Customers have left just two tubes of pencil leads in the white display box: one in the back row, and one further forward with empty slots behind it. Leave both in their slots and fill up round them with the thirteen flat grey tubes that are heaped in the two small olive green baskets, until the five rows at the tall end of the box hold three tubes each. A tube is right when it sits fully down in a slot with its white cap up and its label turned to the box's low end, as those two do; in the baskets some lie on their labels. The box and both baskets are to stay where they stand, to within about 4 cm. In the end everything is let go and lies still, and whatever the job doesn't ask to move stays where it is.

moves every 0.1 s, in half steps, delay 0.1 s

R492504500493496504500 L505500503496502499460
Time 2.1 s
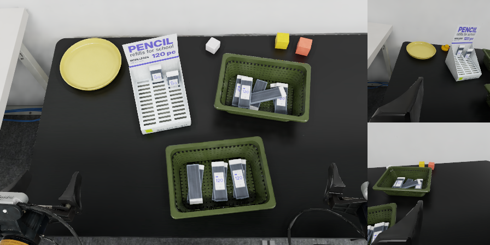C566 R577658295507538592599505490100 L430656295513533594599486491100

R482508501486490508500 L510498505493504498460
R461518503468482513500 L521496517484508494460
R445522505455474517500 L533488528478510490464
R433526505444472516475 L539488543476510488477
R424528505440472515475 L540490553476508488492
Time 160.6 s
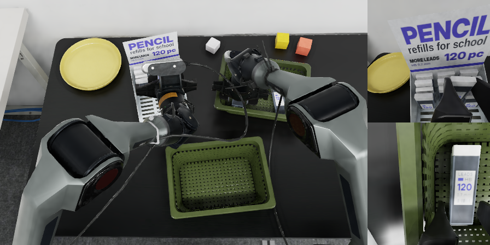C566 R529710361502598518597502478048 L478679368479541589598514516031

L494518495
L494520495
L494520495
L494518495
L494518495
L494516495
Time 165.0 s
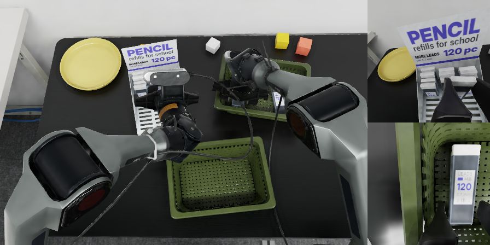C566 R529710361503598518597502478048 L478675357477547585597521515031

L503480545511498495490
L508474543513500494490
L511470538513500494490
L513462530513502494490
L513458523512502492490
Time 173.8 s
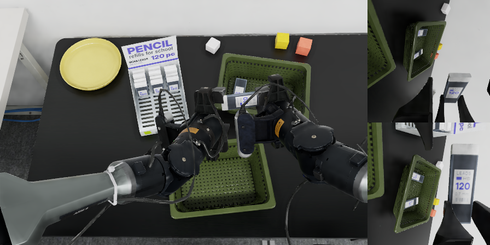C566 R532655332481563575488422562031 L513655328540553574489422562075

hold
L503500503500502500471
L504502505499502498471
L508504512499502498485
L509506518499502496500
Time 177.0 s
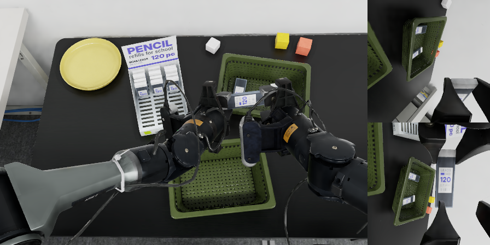C566 R533645324480560578489420559046 L515657332544552573493421561032

R526474438491500496500 L437508518536512567490
R519490463493500498500 L419508523540516588490
R509494481 L412506525541516599490
R505494494 L407504525536516604490
R506496498 L405504525531514608490
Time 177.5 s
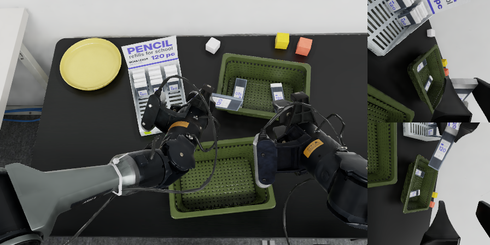C566 R536641315480563575488422562046 L501659337525551582544418537032

R504498501 L407506523521512610490
R505498503498504499500 L407510523516510614490
R502510520487520504500 L407518523508508614490
R497522538477536509500 L407520525502506614490
R494546566464562519500 L420528531495502599490
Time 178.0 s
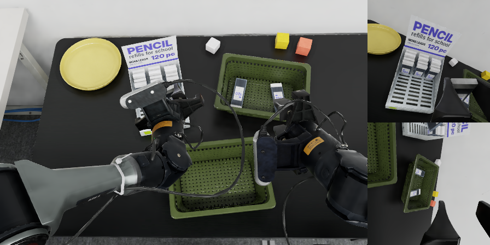C566 R536641316483564575492424564046 L483659342496545589594472519031

R495568585455582523500 L430534539493500583490
R494582595453594530529 L453542547494498550490
R495586599456600536529 L471544552497498526490
R496590601461604538515 L483540551500498508490
R494594602464606540500 L490536546
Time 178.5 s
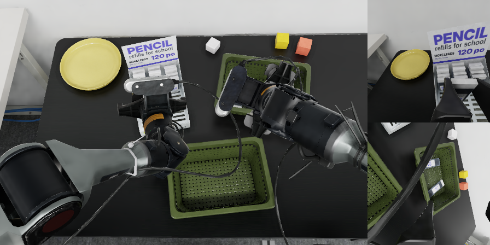C566 R534655335508584554545449573074 L471667350476542587597519518031

R494598604468608542500 L495534541
R494600604471608544500 L498532536
R494598604475606545500 L500526527
R492596602477604544500 L502522520
R494590593481594541500 L504514513
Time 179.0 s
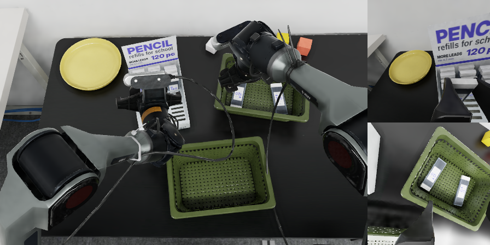C566 R531674356512595529593479531074 L468673356474541587596521518031

R495584583482586538500 L507508509
R500562556487562529500 L506504507
R502542535491542519500 L508504506
R504520515495522510500 L508504506
R504508505497510505500 L507504504
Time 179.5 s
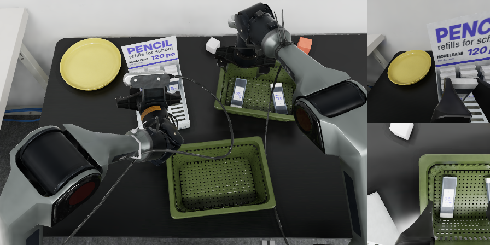C566 R530690372501599515597503478074 L468675358475541588596520518031

R504504501 L505504503
R505504503
R507504502
R507504502
R506504500
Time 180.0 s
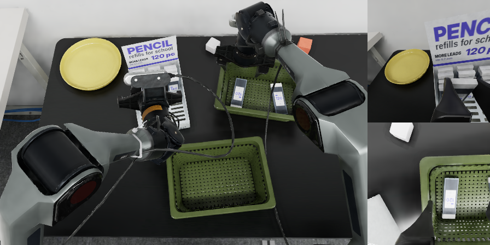C566 R530690372500599515597504476074 L469675358476542587597518518031

R504502499
hold
hold
hold
R502514506498500501473 L498502501
R505526509494500500473 L499504502
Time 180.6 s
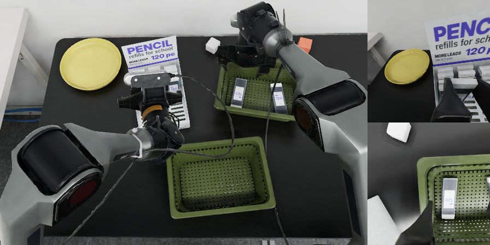C566 R531690372500599514597504475074 L469675358476542587597518518031

R508552512492500500487 L495510506
R510574512490500501500 L496514507
R507576509492498500500 L495518510
R503568503 L495518510498500501490
R501548502 L496514507
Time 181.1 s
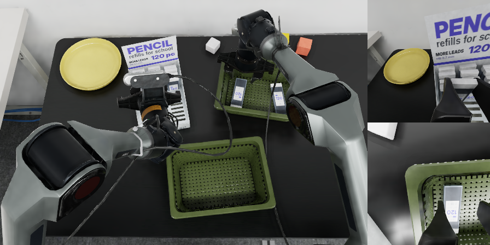C566 R532703373500600508596502472048 L468678359476542587597519518031

R498532507 L497510505
R498524507505496503500 L499506504
R499524504 L499506504
R499524502 L499506502501500498490
R498524501 L499508502
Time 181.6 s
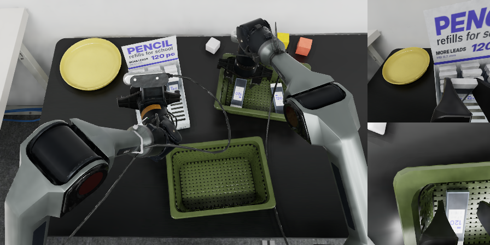C566 R532708374499600508596503473048 L467679360476542587597519518031

R500520500 L501508502501500496490
R500516500 L502506501503500495490
R500512500
R500508500
R500508500 L500502500
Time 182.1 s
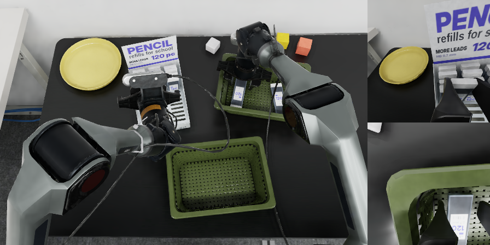C566 R532711374499600508596503473048 L467681361477542588597516518031

R500508500
R500506500 L499504498
R500506500 L498508499
L496508499
L498508499
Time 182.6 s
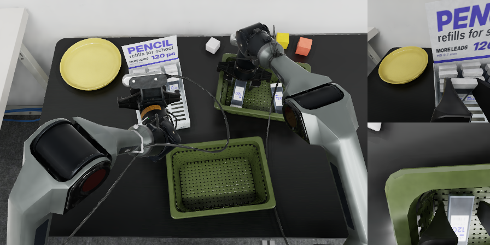C566 R532712374499600508596503474048 L467681361477542588597515518031

L498504499
L498504499
L498502499
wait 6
R499500498500500500474 L498500499499500498490
R499500498500500500474 L496500501498500494490
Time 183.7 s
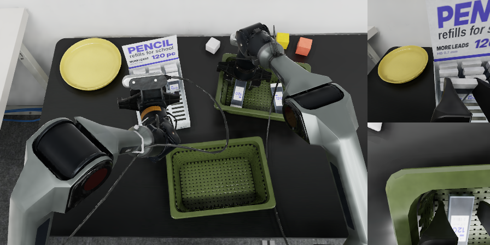C566 R532712374499600509596503474042 L467682361477542588597515518031

R499500498499500498487 L494500502499502488490
R498500499498500499491 L490500503499502484490
R498496499498500501491 L488502501500500479490
R498492499499500498491 L488504501502500479490
R498466499 L492510500501500483490
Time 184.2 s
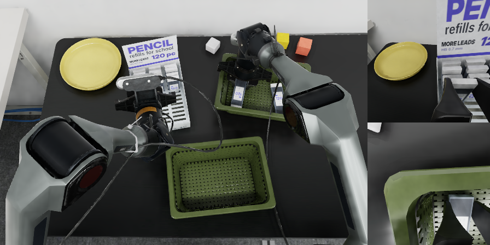C566 R532712374499600509596504474031 L466683361480544588598509518031

R498438501500500500490 L496516501501500489490
R495390504507504504490 L501520502500500494490
R488346508515506508490 L500524500
R484328496523514516490 L500520500499500498514
R485334475525522522490 L501510502502500499508
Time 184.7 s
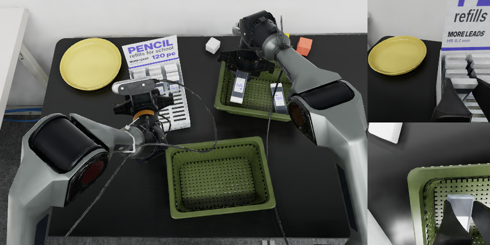C566 R532698375497599513596507473031 L465688361484545588598501518033

R487356456526528526490 L498502501
R488370451530532531490 L498496499
R485378448536536538490 L499486490
R483378447540538545490 L503476480
R476374453547542555490 L511444466505498494500
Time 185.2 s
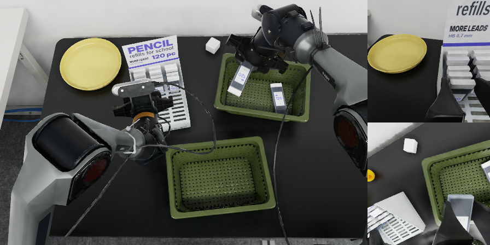C566 R531672364484593532586529457031 L464688360484545588598502517039

R471372458552546564490 L523414450509496487500
R466374475555548574490 L539384447517488466500
R460376484554546580490 L552366448523482450500
R454386505552544585490 L563356457529476427500
R447394519547540591490 L569352464531474414500
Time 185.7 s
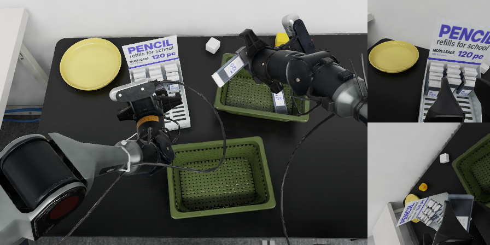C566 R525651357465564568546575453031 L472669351487539591596481521039

R439414541544536594490 L573348471531472404537
R430426552540530595490 L575346470529474398537
R433454550533522578490 L569358480523476398522
R444472543525516566490 L562368492517478399500
R465474531518510543490 L543408527511484424500
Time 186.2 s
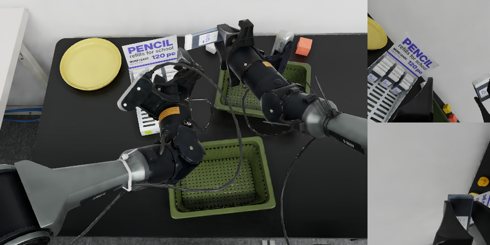C566 R512642365460522589486594471031 L488639346492526596557422526075

R478468519514506525490 L526444555507490446500
R489466512510502514490 L511480559502496472500
R492468509507500509490 L505504555498498486500
R493472506506500507490 L507506533
R493474504506500507490 L509502516
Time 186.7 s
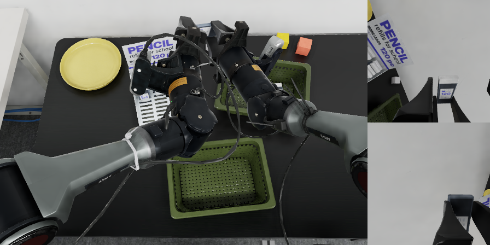C566 R510642367461513591473593476031 L492631355492524597529408525075

R493474504506500505490 L508498506
R495478506506500505490 L509496504
R497484503 L509496504
R498490501 L509496504
R500496500 L507498502
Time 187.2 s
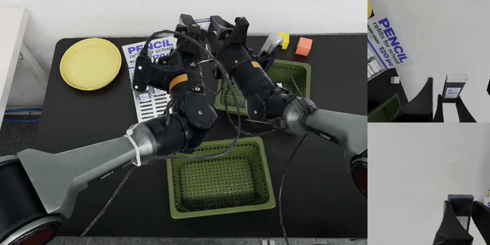C566 R509639368461510592471593478031 L492631356492524597528407525075

L504500501
L502500501
hold
hold
hold
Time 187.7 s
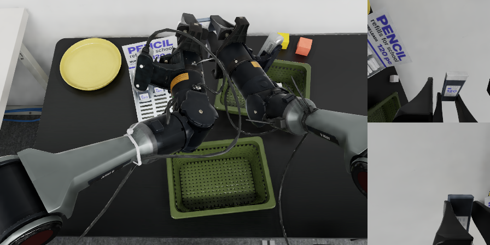C566 R509639368461509592470593478031 L493631357493524597528407525075

hold
L499500502500502500472
L498502507500502500472
L498504515498502501485
L500504521498502499500
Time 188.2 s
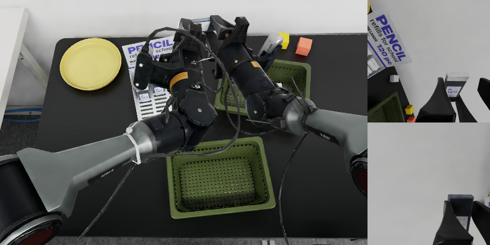C566 R509639368461509592470593478031 L493631357494525597528407525048

L500506523
L500506521499502496500
L500506515
L501502510
L502500506
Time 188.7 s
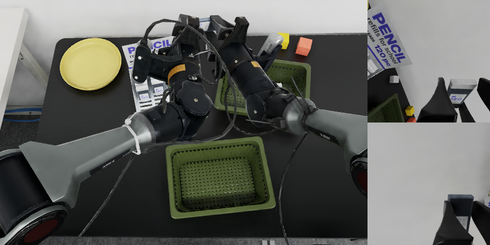C566 R509639368461509592470593478031 L492633361495526596528408527048

hold
L502498499499502498475
L502498499499502498475
L500496500500500500488
L500498500500500500492
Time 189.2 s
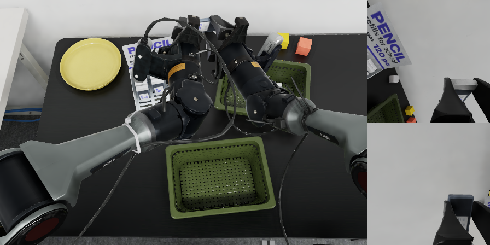C566 R509639368461509592470593478031 L492633362495526596528408526032

L500498500500500500492
L500498500500500500492
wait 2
R499498498500500500515
R500500500500500500515
R500500500500500500510
hold
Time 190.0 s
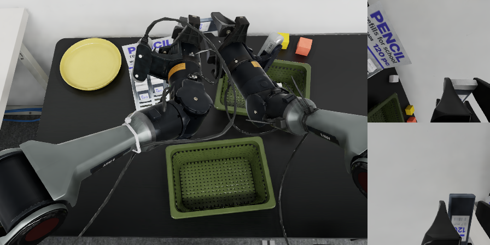C566 R509639368461509592470593478045 L493633362496526596528408526032

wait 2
R504502491 L498500499
R509502481 L497504497499500504490
R528520467494498481500 L492522488495504526490
R544538456488496464500 L485538477489508549490
R559572460481488435500 L475564464481512580490
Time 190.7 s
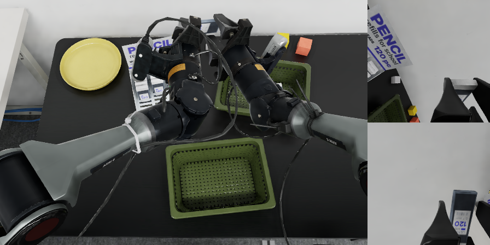C566 R510638366461509592471593479045 L493633362496527596531409527032

R575598472473484412500 L468578455477516600490
R584618482467476399529 L466584447474520612490
R587624483463470394529 L466588445471522615490
R587622485462464397515 L467590449469524615490
R587612485461458401500 L466592454468524613490
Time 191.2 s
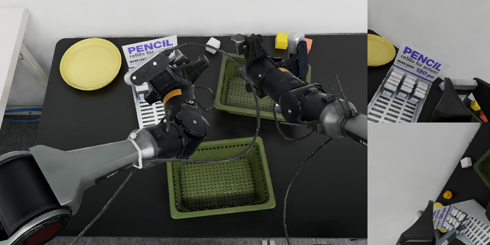C566 R526655360465548580532587462074 L486648353487537592587460529032

R588612487456452406500 L469588473473520593490
R591618484451448408500 L471584494478516575490
R592616480444444414500 L478574517486508546490
R593614475441442419500 L480562533493504525490
R592604473440442428500 L485548542499500511490
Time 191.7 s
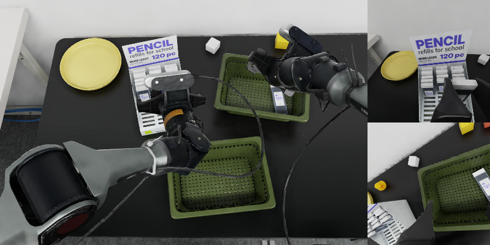C566 R542674359484584551586537466074 L481665351477542588597516518032

R590596474439444434500 L494540543
R572574475451456452500 L498534538
R555554476461468465500 L497532532
R534532480476484480500 L496526524
R520518484485494490500 L499520517
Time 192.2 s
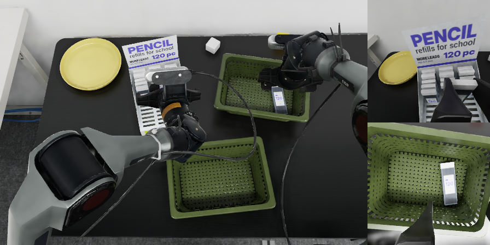C566 R555688357504597522600498491074 L479673358475542587596519518031

R513512486490498495500 L501512510
R511512488491500496500 L502506506
R511512488491500498500 L502504501
R511512487491500498500 L502504501
R509510489493500498500 L502504501
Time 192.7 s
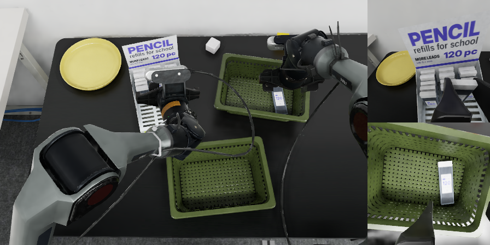C566 R557689357506598519600495495074 L479675360476542587597519518031

R504508493
R500506494
hold
hold
hold
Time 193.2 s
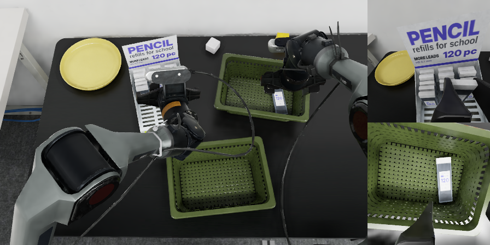C566 R557690356507598517600494495074 L479675360476542588597518518031

R502514499500500500473 L498502501
R502528499500500500473 L499504502
R504556499498500501486 L495510506
R502578501 L495514510
R502580501 L493518510498500499490
